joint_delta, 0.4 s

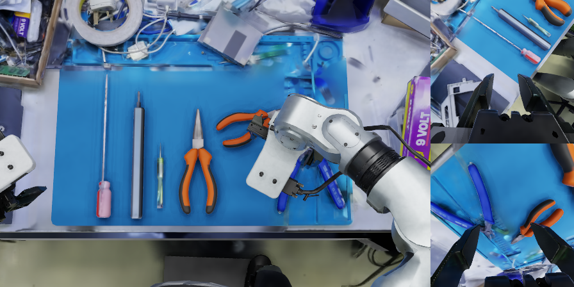R joints -91 -49 85 17 -6 -21 70, 298 -110 39, -2 0 -100, 47 88 -1, 81. L joints -48 116 -59 -15 -67 15 -42, 228 249 93, 31 -42 -85, -80 -61 0, 39. Camera 141 5 847, 19 -1 -98, 4 -100 2

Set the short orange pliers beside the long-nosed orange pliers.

R484595472532563760544501 L500500500500500500500501
